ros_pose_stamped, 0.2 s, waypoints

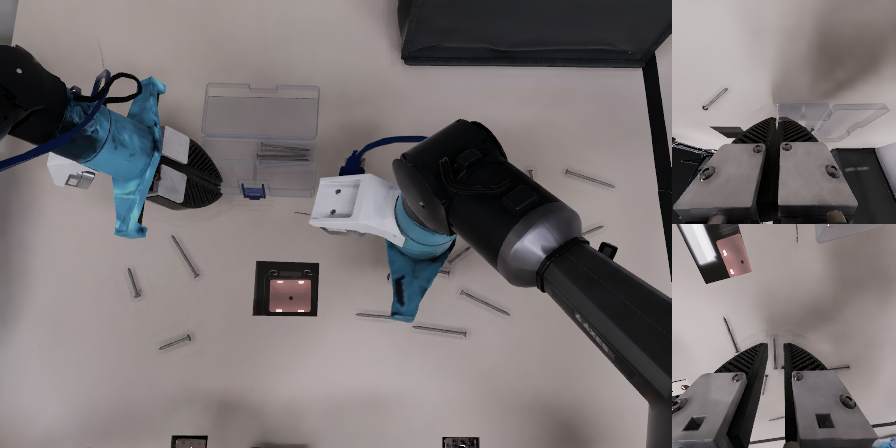R 272 -97 32, -1 3 -100, 97 -23 -1, 20. L 349 122 27, -3 -52 -85, 100 -4 -1, 2. Camera 119 -29 692, 27 1 -96, 0 -100 -1
right_pose: {position: {x: 0.2718, y: -0.0968, z: 0.0324}, orientation: {x: -0.784, y: -0.621, z: -0.006, w: 0.013}}
right_gripper: {position: 0.0198}
left_pose: {position: {x: 0.3494, y: 0.1225, z: 0.0273}, orientation: {x: 0.692, y: 0.669, z: -0.201, w: 0.183}}
left_gripper: {position: 0.0019}

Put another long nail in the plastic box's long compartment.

right_pose: {position: {x: 0.2649, y: -0.1064, z: 0.0344}, orientation: {x: -0.786, y: -0.618, z: 0.007, w: 0.002}}
right_gripper: {position: 0.0207}
left_pose: {position: {x: 0.3499, y: 0.1230, z: 0.0270}, orientation: {x: 0.692, y: 0.669, z: -0.202, w: 0.182}}
left_gripper: {position: 0.0000}
